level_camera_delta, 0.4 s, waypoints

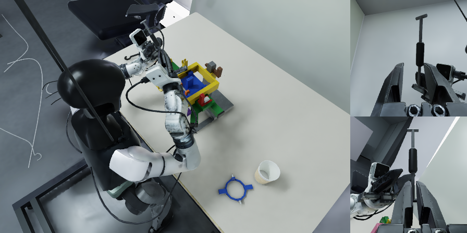R -38 461 508, -25 -34 91, 85 -53 3, 4. L -61 456 551, 30 -83 -47, -70 14 -70, 27. Camera 824, 0 85 52, 100 0 0

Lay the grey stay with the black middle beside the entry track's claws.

R500498501501500500496 L495494490503504497499
